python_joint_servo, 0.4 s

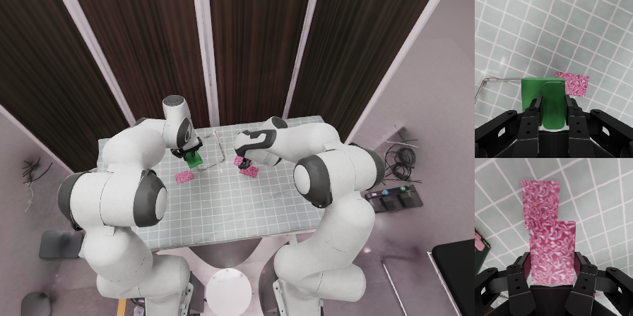R joints -18 20 35 -133 26 156 54, 517 -52 96, 5 39 -92, -95 31 8, 52. L joints 3 5 -10 -131 0 133 98, 505 184 174, -6 -1 -100, -49 87 2, 24. Camera -119 -16 1193, 51 -1 -86, -2 -100 0
right.servo_j([-0.318, 0.355, 0.603, -2.327, 0.459, 2.731, 0.945])
right.gripper.move(0.052)
left.servo_j([0.045, 0.090, -0.167, -2.285, -0.006, 2.314, 1.718])
left.gripper.move(0.024)

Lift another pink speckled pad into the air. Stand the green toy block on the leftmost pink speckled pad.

right.servo_j([-0.676, 0.319, 0.906, -2.339, 0.939, 2.526, 0.383])
right.gripper.move(0.049)
left.servo_j([0.136, 0.168, -0.102, -2.352, -0.074, 2.384, 1.941])
left.gripper.move(0.000)
